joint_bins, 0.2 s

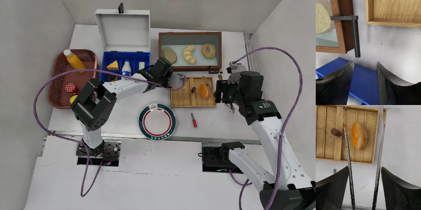R joints 9 56 47 -36 0 -1, 267 -266 175, 68 10 -72, 16 -99 2, 57. L joints -42 111 73 -11 -1 55, 388 14 70, 49 -39 -78, -85 -2 -53, 37. Camera -26 25 839, 31 0 -95, 5 -100 2

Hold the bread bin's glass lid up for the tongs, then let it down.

127 129 129 127 127 128 159 128 128 127 129 129 129 108
